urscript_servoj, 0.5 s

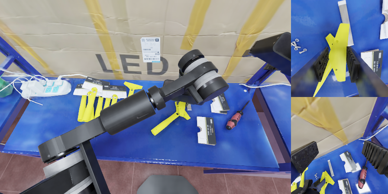R joints 126 -105 -92 -99 -17 92 28, 588 -207 240, 69 -3 -73, -37 -88 -31, 79. L joints -119 -104 152 -77 -15 91 -50, 520 9 66, 16 -15 -98, -27 -96 10, 29. Camera 252 139 559, 51 5 -86, 3 -100 -3
servoj([2.1984, -1.8321, -1.5978, -1.7289, -0.2961, 1.6021, 0.4811]) # right
rq_move(2) # right
servoj([-2.0742, -1.8142, 2.6579, -1.3503, -0.2606, 1.5827, -0.8668]) # left
rq_move(161) # left

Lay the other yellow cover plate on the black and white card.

rq_move(1) # right
servoj([-1.9972, -1.9753, 2.8459, -1.3795, -0.1836, 1.6687, -1.0756]) # left
rq_move(181) # left
